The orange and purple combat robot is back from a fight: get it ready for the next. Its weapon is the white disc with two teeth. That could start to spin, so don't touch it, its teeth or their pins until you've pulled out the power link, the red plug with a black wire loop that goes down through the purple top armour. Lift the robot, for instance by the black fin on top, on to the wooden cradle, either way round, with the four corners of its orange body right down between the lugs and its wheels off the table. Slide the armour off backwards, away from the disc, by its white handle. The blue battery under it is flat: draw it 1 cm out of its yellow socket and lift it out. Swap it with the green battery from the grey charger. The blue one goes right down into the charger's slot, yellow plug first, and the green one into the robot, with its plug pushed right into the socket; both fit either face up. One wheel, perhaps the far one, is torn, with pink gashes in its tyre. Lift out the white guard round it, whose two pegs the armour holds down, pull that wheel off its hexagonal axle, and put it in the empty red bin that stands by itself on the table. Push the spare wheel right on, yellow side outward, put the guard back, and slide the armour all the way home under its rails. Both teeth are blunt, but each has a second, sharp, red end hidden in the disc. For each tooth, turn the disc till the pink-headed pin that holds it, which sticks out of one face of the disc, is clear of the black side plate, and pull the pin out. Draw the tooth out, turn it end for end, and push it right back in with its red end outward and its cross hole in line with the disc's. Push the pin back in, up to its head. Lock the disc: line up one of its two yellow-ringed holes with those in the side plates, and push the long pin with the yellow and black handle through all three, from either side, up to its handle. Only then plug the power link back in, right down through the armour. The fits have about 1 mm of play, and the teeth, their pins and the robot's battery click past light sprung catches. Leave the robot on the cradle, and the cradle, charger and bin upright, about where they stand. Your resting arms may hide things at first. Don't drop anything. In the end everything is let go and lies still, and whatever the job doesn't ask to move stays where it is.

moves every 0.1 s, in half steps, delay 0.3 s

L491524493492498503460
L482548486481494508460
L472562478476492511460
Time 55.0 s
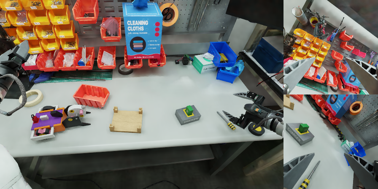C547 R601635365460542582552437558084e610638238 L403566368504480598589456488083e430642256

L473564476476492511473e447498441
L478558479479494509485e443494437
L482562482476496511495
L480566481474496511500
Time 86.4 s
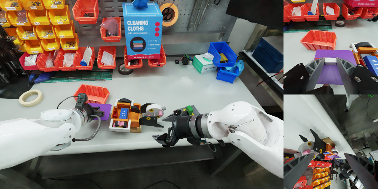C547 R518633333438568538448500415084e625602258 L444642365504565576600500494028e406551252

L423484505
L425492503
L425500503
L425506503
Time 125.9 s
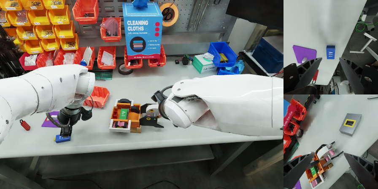C547 R526628350493580559561550438083e592534268 L418650338453588490521501402047e441546277

R561506497501522522500 L504508502494500530500
R551508496500518518500 L508512501493500521500e566526524
R551508496500518516500 L502508500496500514500
R563508496502522520500 L496502503498500516500
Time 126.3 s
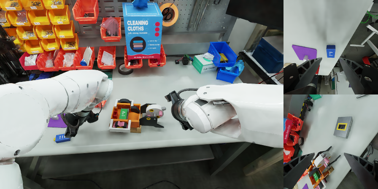C547 R538630350491578561543559431083e604541263 L421652338438577487521500402047e452550283

R549508496502518518500 L500506500499500512500
R549510496502518518500 L500504500
R563508496501522522500
R549512494500516518500 Le518496498
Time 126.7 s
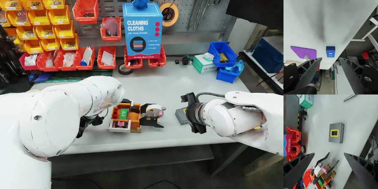C547 R549631349489577563526564427083e616550255 L422653338431571485521500402047e460554286

R547512494498516520500 Le520496498
R561512495499522524500 L496496501
R547514498500518518500
R547518494498516518500
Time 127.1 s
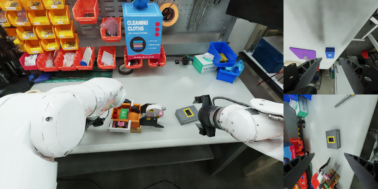C547 R559632348487574566508567426083e624561246 L421653338431570485521500402047e462554286

R561512493499520524500
R559514495498518518500e489466454
R561516495498518518500e487462462 Le516498498
R569512498499522522500 Le516498498
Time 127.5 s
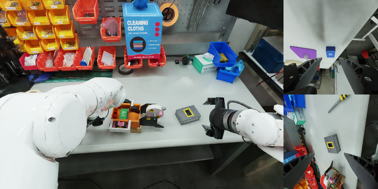C547 R569633348484572568487567427083e627566236 L421653338431571485521500402047e463554286

R561510497498518516500
R557512497498516518500
R567510498499520524500
R561510497498518516500e488476484
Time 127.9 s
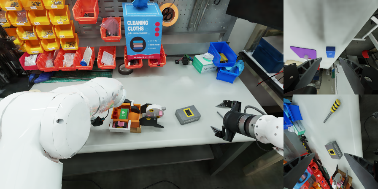C547 R580636347482570569470563428083e625560228 L421653338430570485521500402047e465554286

R559510497498518516500e487474490
R565512496499520524500
R559512497498518518500
R559512497498516518500
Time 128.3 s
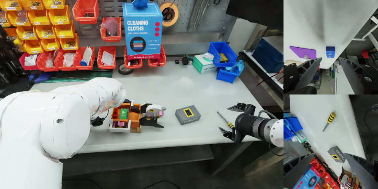C547 R590637347480568571453557432083e624558224 L421653338431571485521500402047e465554286

R565510498499518524500
R559512497498516518500e494488503
R555512497498516518500e495486509
R565514496497518524500
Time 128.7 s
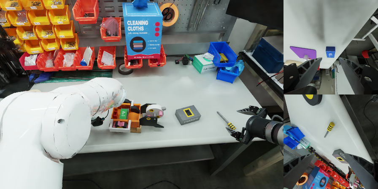C547 R602640347478565573437547439083e623557223 L421653338431571485521500402047e465554286

R557514495498516518500
R555514497498516520500
R563512500497518526500
R555512499498514518500e502502516
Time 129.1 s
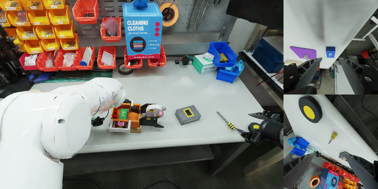C547 R613642346477563574424537446083e623556224 L421653338431571485521500402047e465554286

R553512498500514520500e504500521
R557516495497514524500
R557516497496514518500
R542512499496510516500
